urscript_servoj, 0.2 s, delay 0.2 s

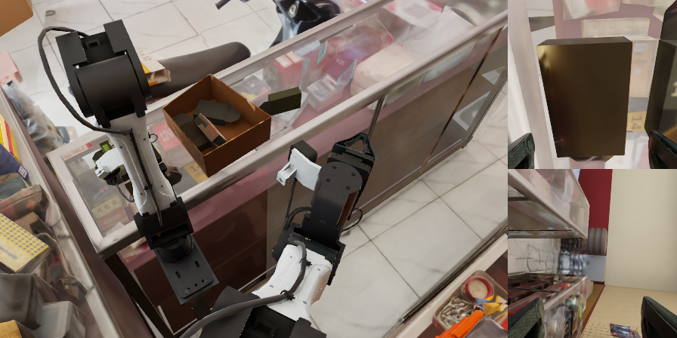R joints 32 74 27 37 0 -90, 334 62 392, 83 52 -19, 16 10 98, 63. L joints 84 104 42 -31 0 -101, 28 390 149, 0 -4 -100, -7 100 -4, 77. Camera -33 -198 957, 29 48 -83, 85 -52 0
servoj([0.5662, 1.2920, 0.4674, 0.6408, 0.0018, -1.5710]) # right
rq_move(90) # right
servoj([1.4588, 1.8171, 0.7358, -0.5334, 0.0016, -1.7555]) # left
rq_move(55) # left

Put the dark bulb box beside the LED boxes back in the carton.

rq_move(87) # right
servoj([1.4844, 1.8802, 0.6883, -0.4469, -0.0011, -1.7449]) # left
rq_move(54) # left
